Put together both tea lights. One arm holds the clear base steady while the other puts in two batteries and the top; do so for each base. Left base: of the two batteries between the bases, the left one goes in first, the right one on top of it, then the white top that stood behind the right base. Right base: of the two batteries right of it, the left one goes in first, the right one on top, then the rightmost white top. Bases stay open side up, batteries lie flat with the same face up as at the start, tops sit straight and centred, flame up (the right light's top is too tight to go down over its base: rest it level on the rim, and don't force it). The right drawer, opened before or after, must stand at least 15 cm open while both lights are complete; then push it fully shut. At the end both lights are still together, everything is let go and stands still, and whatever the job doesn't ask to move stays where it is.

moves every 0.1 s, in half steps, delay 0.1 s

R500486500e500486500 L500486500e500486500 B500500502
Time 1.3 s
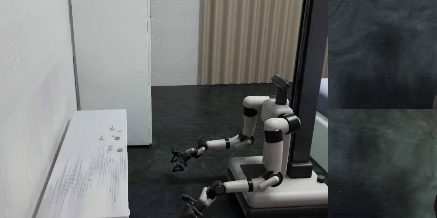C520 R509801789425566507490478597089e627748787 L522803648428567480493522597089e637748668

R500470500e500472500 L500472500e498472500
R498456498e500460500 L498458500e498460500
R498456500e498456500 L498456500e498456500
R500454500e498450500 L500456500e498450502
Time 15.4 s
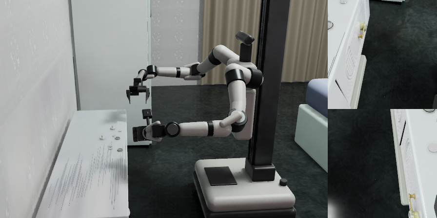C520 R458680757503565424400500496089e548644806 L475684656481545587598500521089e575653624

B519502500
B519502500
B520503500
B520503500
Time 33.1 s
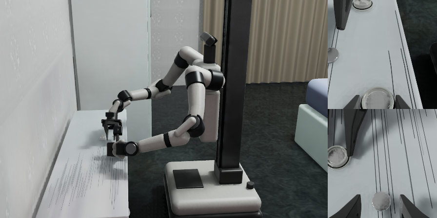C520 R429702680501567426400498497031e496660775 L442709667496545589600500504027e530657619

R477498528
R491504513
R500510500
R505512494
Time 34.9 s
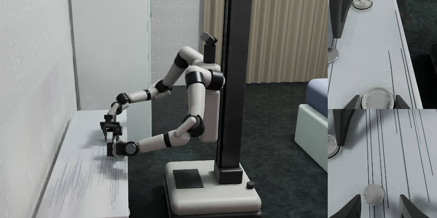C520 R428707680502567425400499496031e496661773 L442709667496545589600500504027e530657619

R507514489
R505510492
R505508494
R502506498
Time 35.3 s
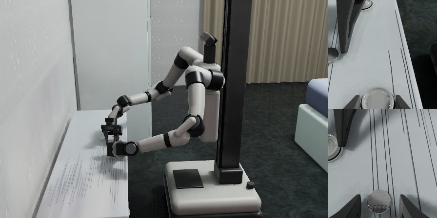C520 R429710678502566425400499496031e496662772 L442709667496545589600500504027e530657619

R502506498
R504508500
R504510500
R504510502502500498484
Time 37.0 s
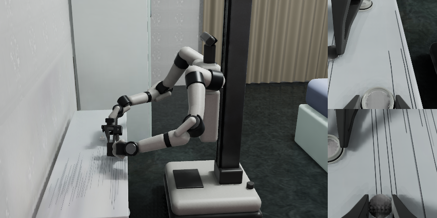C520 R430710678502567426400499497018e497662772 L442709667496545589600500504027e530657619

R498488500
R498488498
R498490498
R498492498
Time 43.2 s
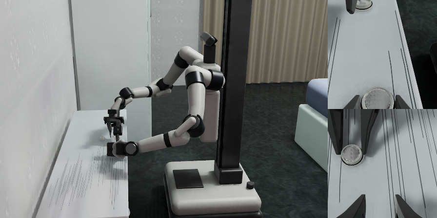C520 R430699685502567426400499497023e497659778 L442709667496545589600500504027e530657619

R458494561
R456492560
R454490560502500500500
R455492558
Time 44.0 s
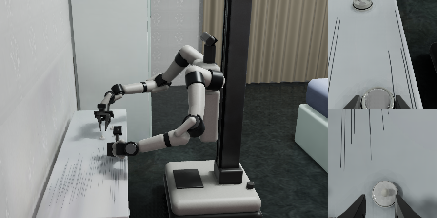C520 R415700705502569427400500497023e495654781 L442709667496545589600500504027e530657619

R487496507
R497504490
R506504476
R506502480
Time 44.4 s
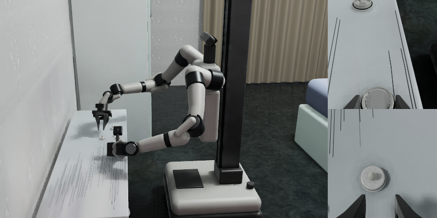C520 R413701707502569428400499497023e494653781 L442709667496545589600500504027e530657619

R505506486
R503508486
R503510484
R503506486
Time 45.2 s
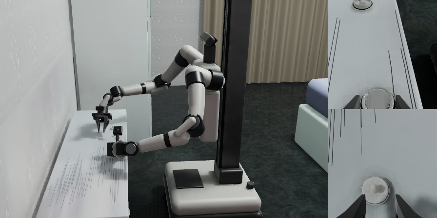C520 R414703704502569428400499497023e494654779 L442709667496545589600500504027e530657619

R500498496
R500498496
R500496496
R500496496
R500498496
R500496496
hold
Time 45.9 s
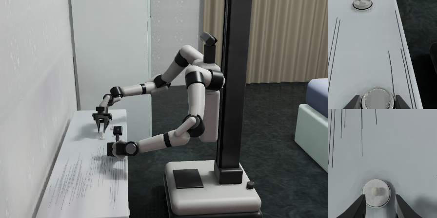C520 R414703703502569428400499496023e494654778 L442709667496545589600500504027e530657619

hold
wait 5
R502502496
R503508492
R505512488
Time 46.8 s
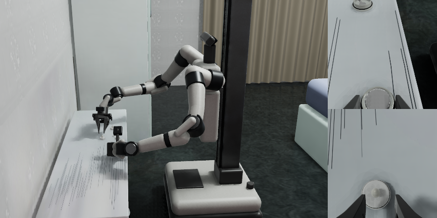C520 R414704703502569428400499496023e494655778 L442709667496545589600500504027e530657619

R507512487
R507512489
R505512490
R505510492
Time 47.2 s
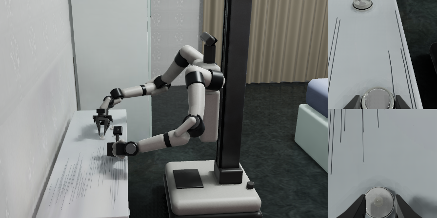C520 R415706701502569428400499496023e494656777 L442709667496545589600500504027e530657619

R503506494
hold
R500500500500500500483
R502498500500500500483
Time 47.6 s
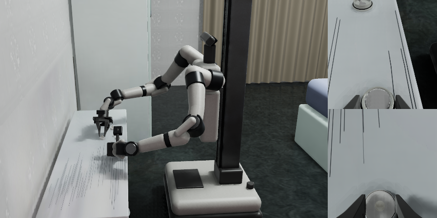C520 R415707700502569428400499496019e494656776 L442709667496545589600500504027e530657619

R500498500500500500492
hold
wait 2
R502498500500500498507
hold
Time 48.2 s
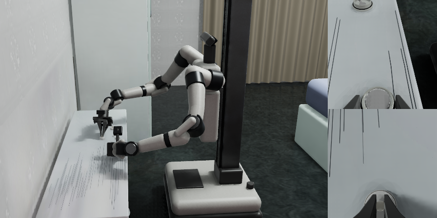C520 R415707700502569428400499496006e494656776 L442709667496545589600500504027e530657619

hold
hold
R507470495
R511442489
R529446470490498501500
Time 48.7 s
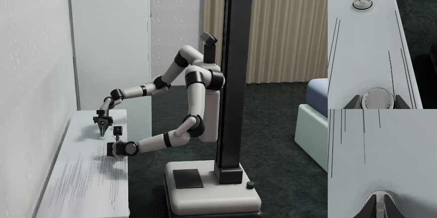C520 R416705699503569428400501497006e494656777 L442709667496545589600500504027e530657619

R540460459482498504500
R550486456478502500500
R556506459480502496500
R556506455480500496500
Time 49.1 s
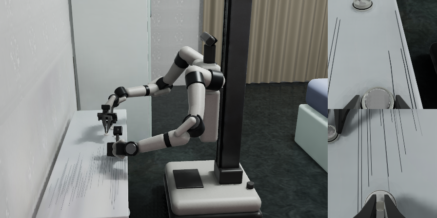C520 R424698691502560420400498496006e498659780 L442709667496545589600500504027e530657619

R557498449478500498500
R535496471486500499500
R532498475490500499500
R531494473488500501500
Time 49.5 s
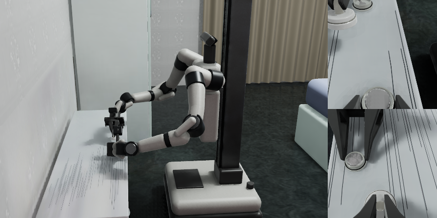C520 R433699683504551414400500496006e503666780 L442709667496545589600500504027e530657619

R531490471486500501500
R524506474494500499500
R512506475
R508500473
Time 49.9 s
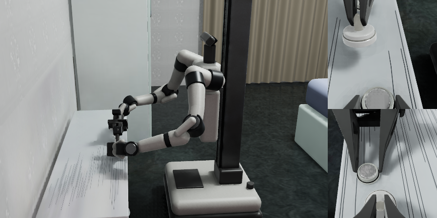C520 R438700678504546411400500496006e505669780 L442709667496545589600500504027e530657619

R504500480
R503504486 L500498500500500500515
R503506488 L500496500500500500515
R505506488 L500496500500500500510
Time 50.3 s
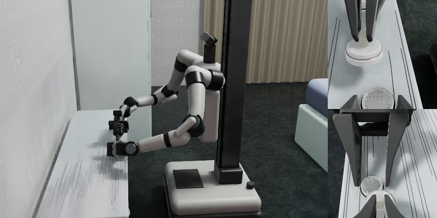C520 R440700674504545411400499495006e505670778 L442709667496545589600500504036e530657619

R503504488 L500496498
R503506488 L500496498
R501502492 L500496498
L498496500
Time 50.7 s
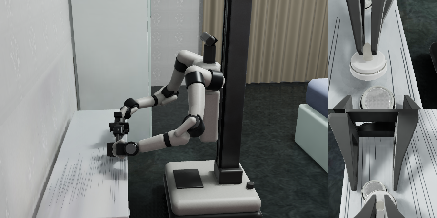C520 R441702672504545411400500495006e505670776 L442709666496545589600500504041e530656619

R496498502 L500496500
R496498502 L498496502
R496498502 L498496500
R498496500 L500496500
R498496500 L500496500
R498496500 L498496500
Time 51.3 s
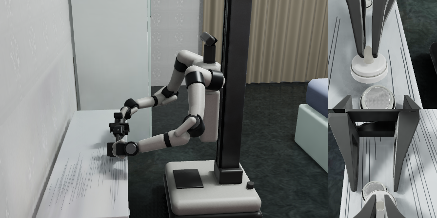C520 R440702672504545411400499496006e505671776 L442709666496545589600500504041e530656619

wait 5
R503500494
R505502488
R507504485
R509504487
R507506489
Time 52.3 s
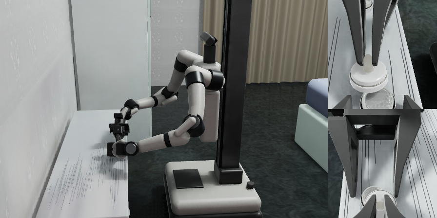C520 R441702670503545411400499496006e505671775 L442709667496545589600500504041e530656619

R507506489
R509506487
R507502491
R504502496
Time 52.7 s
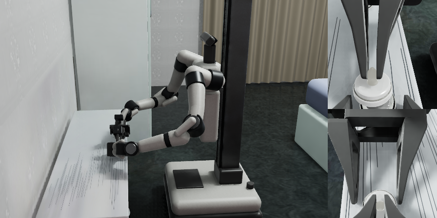C520 R441703668503545411400499496006e505672774 L442709667496545589600500504041e530656619

hold
hold
hold
hold
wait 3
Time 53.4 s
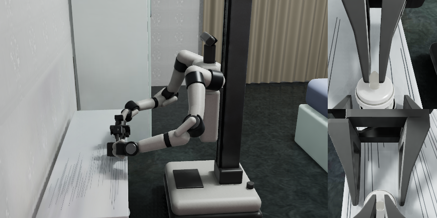C520 R442704668503545411400499496006e505672773 L442709667496545589600500504041e530657619

hold
R502500496
R503502490
R503500488
R503498492
R500500498
R500506498516500499500
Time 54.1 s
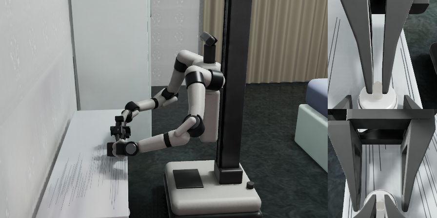C520 R442704666503545411400499496006e504671772 L442709667496545589600500504041e530657619

R500506496532500501500
R500508498544500502500
R500506502542500502500
R500502504526500502500
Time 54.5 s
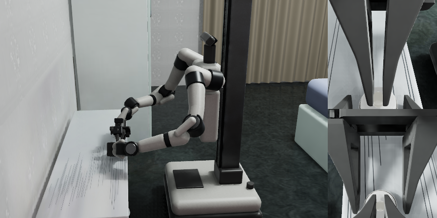C520 R443706665503563422400500496006e500667770 L442709667496545589600500504041e530657619

R498500504510500501500
R495502506
R498502504
R497502506
R497502506
R500502504
R500502504
R500502504
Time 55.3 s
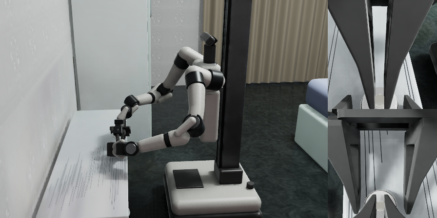C520 R443706665503568427400499496006e497664768 L442709667496545589600500504041e530657619

hold
hold
hold
L500498500500500500483
L502498500500500500483
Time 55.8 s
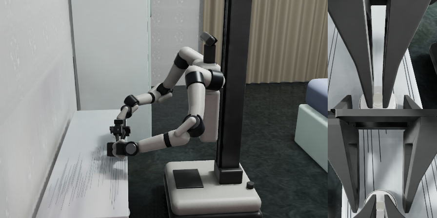C520 R443706665502568427400499496006e497664768 L442709667496545589600500504037e530657619

L500498500500500500490
L500496500
hold
hold
R500500502500500500514 L500496500500500500506
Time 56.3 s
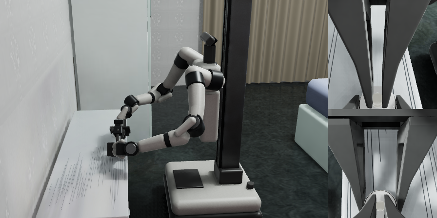C520 R442706665502568427400499496006e497664768 L442709667497545589600500504028e530656619

R500498502500500500509
R500496500500500500505
R502496498
R502496498
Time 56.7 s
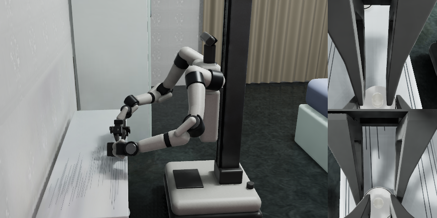C520 R442706665502569428400499496016e497664769 L442709667497545589600500504028e530656619

R502496498
R502486500 L500496500500500500517
R502478504 L500494500500500500517
R494468524498500500517 L498494500500500500512
R487462537496500502517 L498496502
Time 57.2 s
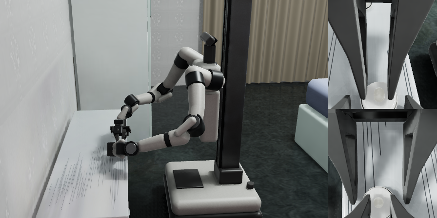C520 R443706667502570428400500497018e497663770 L442709666497545589600500504043e530656618

R477470556498502502511 L497478508500500500495
R476474560496502504500 L495458512500500500495
R479478550496500504500 L493452513
R479480550496500504500 L485470533498504502500
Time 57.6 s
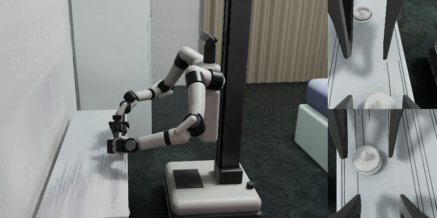C520 R439705679500570429400500500031e499661778 L442704668497545589600500504039e530655618

R483482553494500501500 L481488558498506500500
R481480556494500501500 L479492574500508500500
R478484558496502502500 L475492574502508502500
R481482556 L471494570500506502500
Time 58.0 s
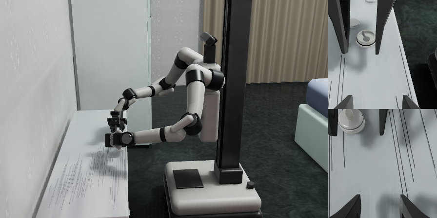C520 R434705692499569428400500502031e501659785 L439702678500545589600499500039e526655620

R481482554494500503500 L473498570500506500500
R481482556494500503500 L478500560
R483486557496500502500 L479498550500504500500
R483486549496500502500 L482500539
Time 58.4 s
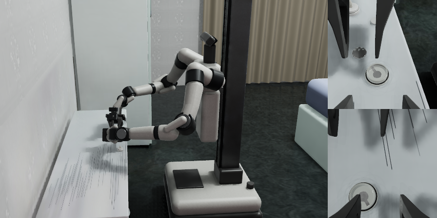C520 R431704705497568427400500504031e504658791 L435701691503544590600500497039e520658626

R482482539 L491508527
R487488531496500502500 L500516518
R490488525 L503520510
R495486510 L501514506
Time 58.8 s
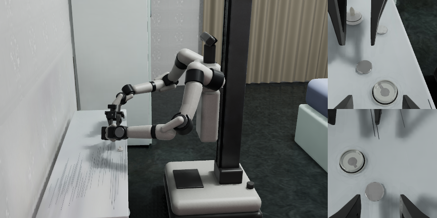C520 R428704714496568427400500505031e506656795 L433702696504544590600500496039e518659629

R499492494 L503516506
R502496482 L503516508
R502500478 L503516508
R502494476 L503512506
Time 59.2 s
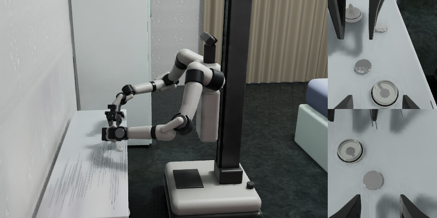C520 R428705715496568427400500505031e507656796 L433703697504544590600500496039e517660630

R502494476 L502510504
R500494478 L501510506
R500494478 L501508506
R500494480 L504506504
